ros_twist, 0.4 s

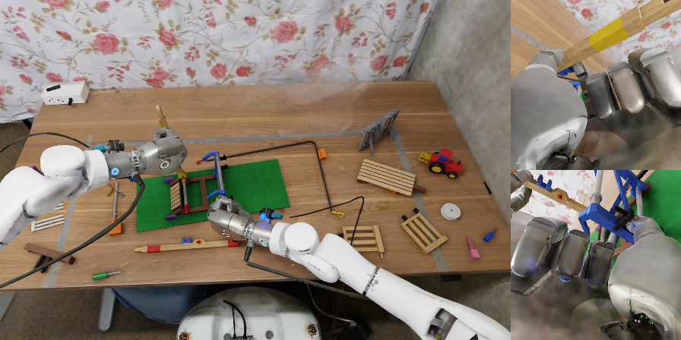R 505 56 59, 96 15 -25, 13 -99 -10, 12, tips -39 -155 236, -39 -174 237, -19 -147 138, 2 -149 134, 22 -157 126. L 602 182 202, 95 6 -32, 8 -99 7, 13, tips -67 158 223, -68 180 224, -35 155 127, -17 158 124, 2 165 116. Camera 33 -8 896, 56 -3 -83, -6 -100 0

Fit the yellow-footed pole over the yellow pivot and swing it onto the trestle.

right_twist: {linear: {x: 0.000, y: 0.000, z: 0.000}, angular: {x: 0.00, y: 0.00, z: 0.00}}
right_gripper: {position: 0.000}
right_thumb: {thumb_x: 0.000, thumb_y: 0.000, thumb_z: 0.000}
right_index: {index_x: 0.000, index_y: 0.000, index_z: 0.000}
right_middle: {middle_x: 0.000, middle_y: 0.000, middle_z: 0.000}
right_ring: {ring_x: 0.000, ring_y: 0.000, ring_z: 0.000}
right_little: {little_x: 0.000, little_y: 0.000, little_z: 0.000}
left_twist: {linear: {x: 0.001, y: 0.000, z: -0.013}, angular: {x: 0.00, y: 0.00, z: 0.00}}
left_gripper: {position: 0.000}
left_thumb: {thumb_x: 0.000, thumb_y: 0.000, thumb_z: 0.000}
left_index: {index_x: 0.000, index_y: 0.000, index_z: 0.000}
left_middle: {middle_x: 0.000, middle_y: 0.000, middle_z: 0.000}
left_ring: {ring_x: 0.000, ring_y: 0.000, ring_z: 0.000}
left_little: {little_x: 0.000, little_y: 0.000, little_z: 0.000}
